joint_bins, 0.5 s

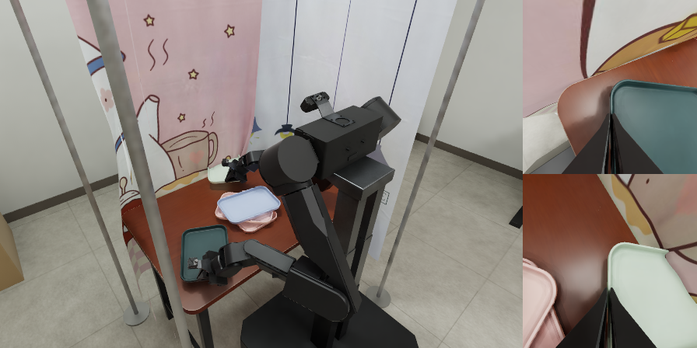R joints -29 1 33 -74 0 29 47, 514 69 54, 53 48 -70, 83 -46 31, 4. L joints -41 -5 28 128 44 40 -36, 126 439 50, 52 46 -72, 84 -46 31, 4. Camera -492 696 892, 64 -52 -56, -64 -77 0

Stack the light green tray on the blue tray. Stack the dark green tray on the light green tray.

128 129 129 128 127 128 128 0 129 126 132 141 122 136 113 0
